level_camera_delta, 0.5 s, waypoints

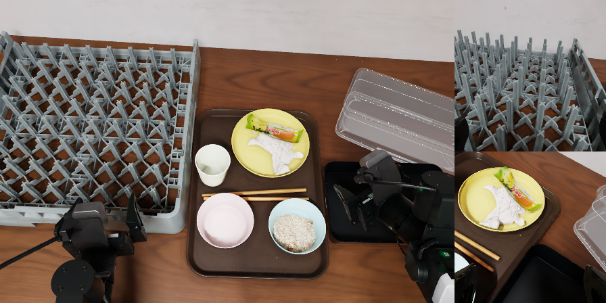R 251 686 292, -36 53 77, 85 -15 50, 75. L -208 670 240, -6 15 99, 100 -7 7, 91. Camera 846, 1 89 46, 100 -1 0

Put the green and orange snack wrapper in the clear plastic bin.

R458487570480460485490
